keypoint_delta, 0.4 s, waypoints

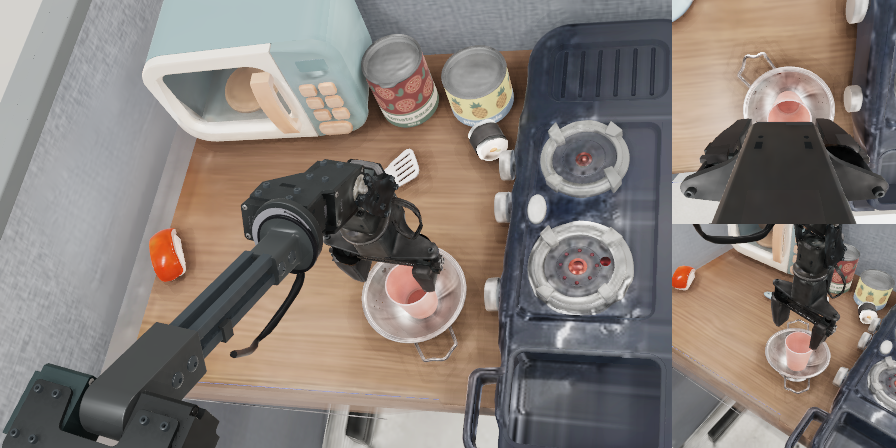R -169 679 334, 0 100 2, 96 0 -29, 52. Camera 762, -27 83 48, 95 31 0

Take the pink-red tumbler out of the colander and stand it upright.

R504534499501500498501499498
